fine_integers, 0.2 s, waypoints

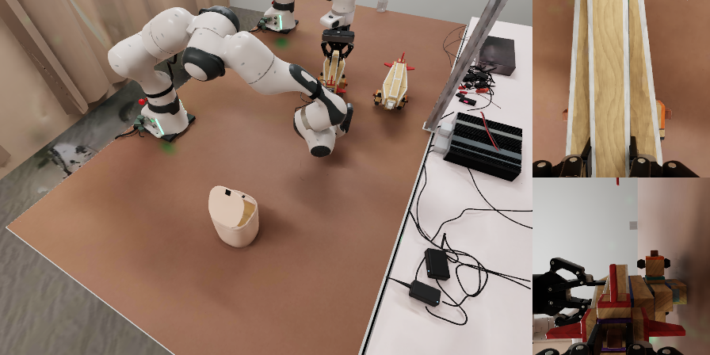R 560 -138 113, -27 96 -3, 1 -3 -100, 25. L 507 31 147, 0 -1 -100, -96 -27 0, 32. Camera 861 -1146 848, -33 52 -78, 87 50 -3
56010,-13832,11337,-15861,-2193,2141,2526,50736,3116,14651,24951,-18975,159,3225

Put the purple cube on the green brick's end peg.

56025,-13943,11276,-15885,-2230,2153,2553,50606,3326,14621,24954,-18975,87,4473
